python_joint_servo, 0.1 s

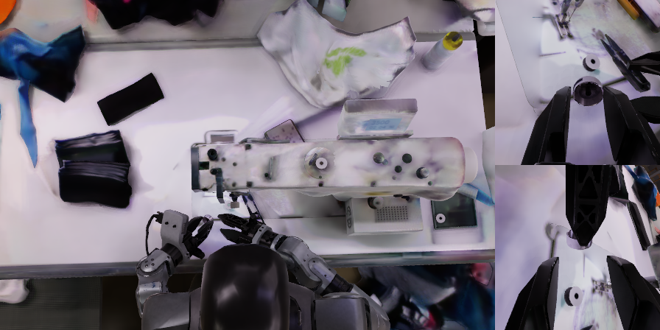R joints -5 -24 45 -25 -48 0 30, 156 60 62, 35 83 -44, 72 6 69, 35. L joints 22 7 13 -54 -11 65 -41, 160 102 54, 60 -55 -58, -34 -84 43, 24. Camera 125 8 1104, 15 0 -99, 0 -100 0
right.servo_j([-0.089, -0.421, 0.792, -0.435, -0.845, -0.003, 0.517])
right.gripper.move(0.035)
left.servo_j([0.380, 0.115, 0.227, -0.948, -0.197, 1.142, -0.713])
left.gripper.move(0.024)

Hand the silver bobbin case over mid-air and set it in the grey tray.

right.servo_j([-0.142, -0.324, 0.838, -0.335, -0.888, 0.026, 0.505])
right.gripper.move(0.036)
left.gripper.move(0.012)
